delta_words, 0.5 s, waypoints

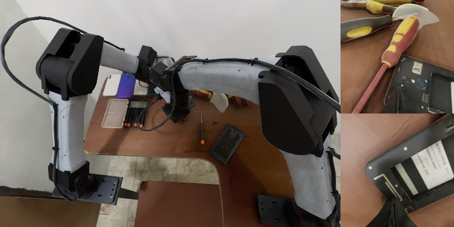R 3 523 293, -1 100 4, 77 -2 63, 2. L 8 522 425, 86 49 -13, -5 -16 -99, 0. Camera 542, -5 86 51, 100 6 0

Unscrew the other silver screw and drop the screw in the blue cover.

R left 2 down 2 away 2 tipnear 3 ccw 27 tipright 2 close 1 L down 6 tipleft 2
